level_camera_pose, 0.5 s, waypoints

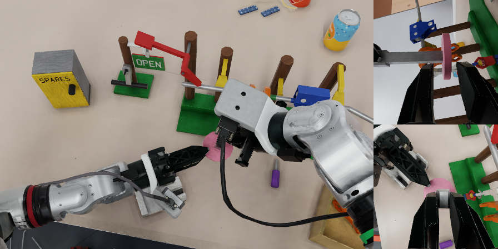R 65 453 219, -54 77 34, 41 -11 90, 11. L 27 531 219, 93 4 36, -10 98 16, 23. Camera 662, 0 89 46, 100 0 0
R516613305446577534541489590011 L507633305593504536490598516023

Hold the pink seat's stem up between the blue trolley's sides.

R516613305446577534541488590000 L509633306593504537489598516023
